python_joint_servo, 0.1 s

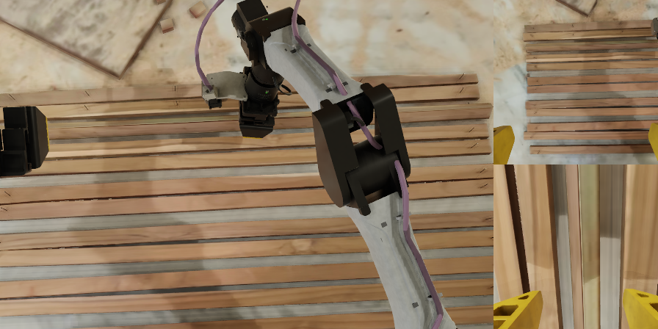R joints 21 158 132 -66 -15 -68, 456 -15 44, -12 23 -97, 99 -1 -12, 58. L joints 12 78 97 -83 5 11, 276 278 419, 46 0 -89, 0 -100 -1, 94. Camera 55 10 922, 33 -2 -94, -5 -100 0
right.servo_j([0.366, 2.760, 2.303, -1.144, -0.254, -1.180])
right.gripper.move(0.058)
left.servo_j([0.208, 1.353, 1.700, -1.454, 0.092, 0.192])
left.gripper.move(0.094)

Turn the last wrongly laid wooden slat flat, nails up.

right.servo_j([0.372, 2.778, 2.298, -1.126, -0.285, -1.181])
